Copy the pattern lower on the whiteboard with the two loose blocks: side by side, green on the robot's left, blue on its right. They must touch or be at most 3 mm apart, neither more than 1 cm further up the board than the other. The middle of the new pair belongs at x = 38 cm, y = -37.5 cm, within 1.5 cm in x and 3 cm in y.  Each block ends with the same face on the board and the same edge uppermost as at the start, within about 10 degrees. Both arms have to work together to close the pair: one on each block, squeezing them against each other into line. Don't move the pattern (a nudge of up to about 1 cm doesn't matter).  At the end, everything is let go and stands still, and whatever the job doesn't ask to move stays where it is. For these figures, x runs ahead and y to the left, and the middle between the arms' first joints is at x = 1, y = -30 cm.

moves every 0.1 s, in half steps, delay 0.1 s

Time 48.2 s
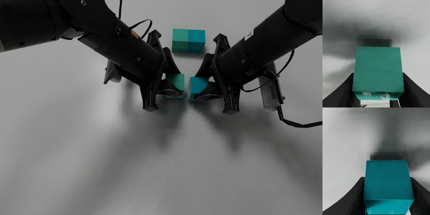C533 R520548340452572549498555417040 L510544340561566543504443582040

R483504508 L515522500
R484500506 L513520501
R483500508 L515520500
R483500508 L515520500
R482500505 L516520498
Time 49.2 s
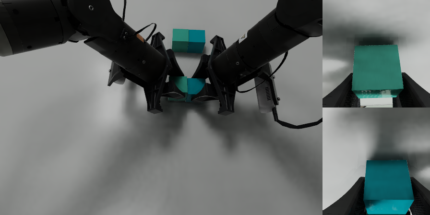C533 R519548341452573549497555416051 L511545339561566543504443582051

R491500505 L506516501
R493498506 L504518502
R493500506 L504520502
R496498505 L501518503
R497498503 L499512502
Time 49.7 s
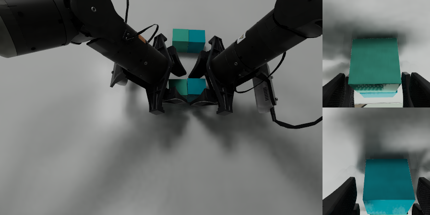C533 R518548341451572549497555416063 L512545339562566542505444582064

L499506502
L497504501
hold
hold
hold
R507486490500500500517 L489488491500500500516
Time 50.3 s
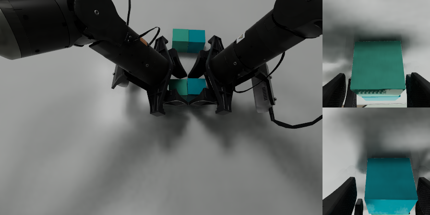C533 R518548341451572549497555417063 L513546339562567541505444583064

R515472480500500500517 L480474480500500500516
R528450462500500500524 L465452465500500500524
R538432447498500499516 L453432453500500500516
R541432446498502499512 L450430454500498500512
R541440450498502499505 L453436458500498500505
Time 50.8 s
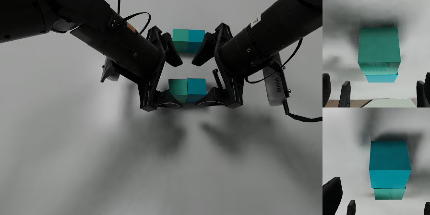C533 R520540336449571549498556417095 L508539334563567540506444583096

R531466468 L468460473
R521486481 L480476487
R515498491 L489486495
R511500494 L490488498
R511500494 L493488497
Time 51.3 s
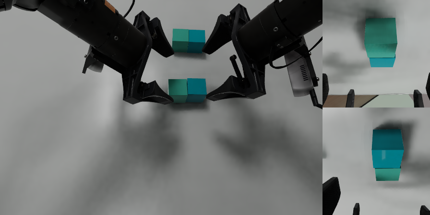C533 R523534332449571549497556417099 L504534330562567540505445583099

R511500494 L493488497
R509500495 L495490498
R505500498 L496492498
L498494499
hold
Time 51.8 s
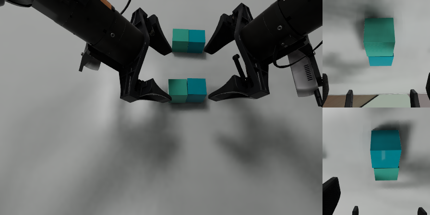C533 R524534331450571549497555417099 L503533330562567541505444583099

hold
hold
hold
hold
hold
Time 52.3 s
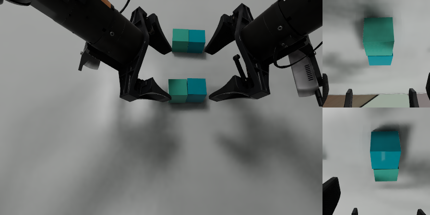C533 R524534331450571549497555417099 L503533330562567541505444583099

hold
hold
hold
hold
hold
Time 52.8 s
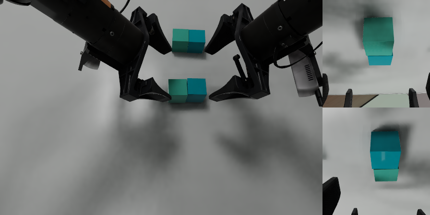C533 R524534331450571549497555417099 L503533330562567541505444583099

hold
hold
hold
hold
hold
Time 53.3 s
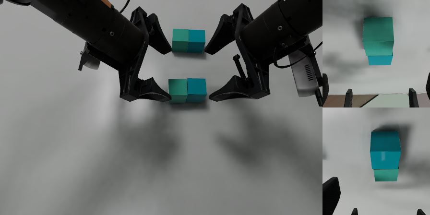C533 R524534331450571549497555417099 L503533330562567541505444583099

done
